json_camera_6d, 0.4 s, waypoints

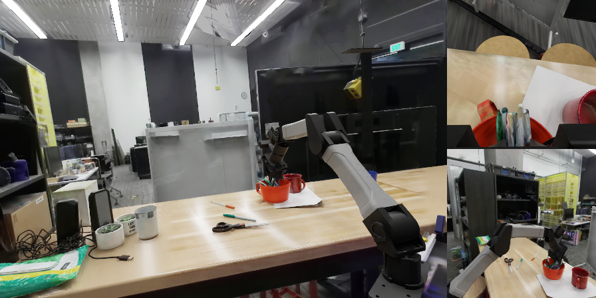R 233 142 1041, -15 72 68, 95 -10 31, 31. Camera 359, -8 -99 -11
{"arm": {"position": [0.233, 0.142, 1.041], "rotation": [-0.292, -0.690, 0.662, 0.945, -0.103, 0.310], "gripper": 0.031}}

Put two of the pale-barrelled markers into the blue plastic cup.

{"arm": {"position": [0.229, 0.147, 1.036], "rotation": [-0.297, -0.667, 0.683, 0.945, -0.105, 0.309], "gripper": 0.032}}
